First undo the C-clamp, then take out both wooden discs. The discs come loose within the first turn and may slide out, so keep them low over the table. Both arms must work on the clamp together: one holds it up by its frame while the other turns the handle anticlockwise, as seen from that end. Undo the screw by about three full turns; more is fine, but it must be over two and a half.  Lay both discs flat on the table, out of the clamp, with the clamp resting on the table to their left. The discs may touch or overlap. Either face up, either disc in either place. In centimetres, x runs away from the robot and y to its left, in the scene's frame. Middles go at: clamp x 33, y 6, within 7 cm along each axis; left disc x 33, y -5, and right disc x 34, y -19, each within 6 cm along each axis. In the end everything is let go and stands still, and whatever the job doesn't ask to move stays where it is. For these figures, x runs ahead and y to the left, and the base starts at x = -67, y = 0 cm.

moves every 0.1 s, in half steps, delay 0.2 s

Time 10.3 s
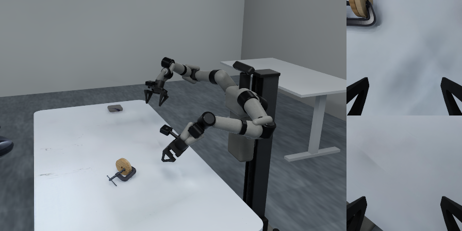C520 R476660733472585455415500553089e540633809 L499678610447572544549484585089e607647616

B519504500
B519504500
B519504500
B518504500
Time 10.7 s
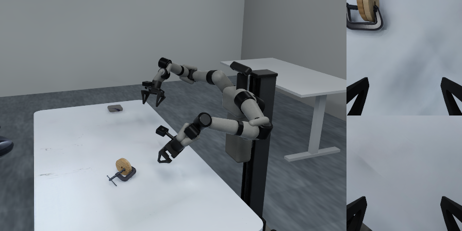C520 R471660731472585455415500553089e536633806 L495678607447572544549484585089e603647614

B518504500
B518505500
B519505500
B519505500
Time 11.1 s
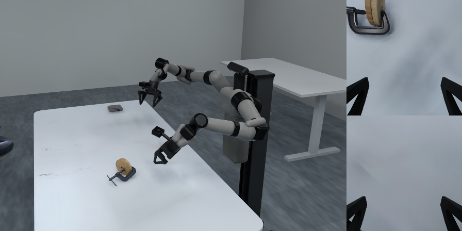C520 R467660729472585455415500553089e532633804 L491678605447572544549484585089e598647611

B519504500
B519504500
B518504500
B518504500
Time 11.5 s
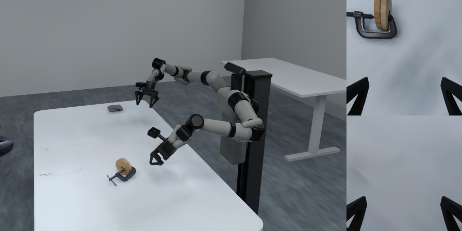C520 R463660726472585455415500553089e528633802 L486678602447572544549484585089e594647609

B518505500
B519505500
B519505500
B519504500
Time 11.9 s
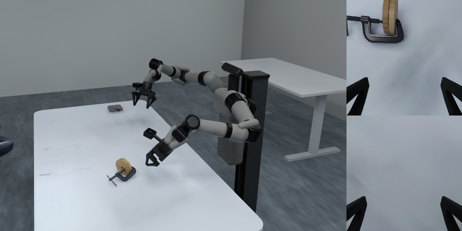C520 R459660724472585455415500553089e523633799 L482678600447572544549484585089e590647607

B519504500
B519504500
B518504500
B518504500
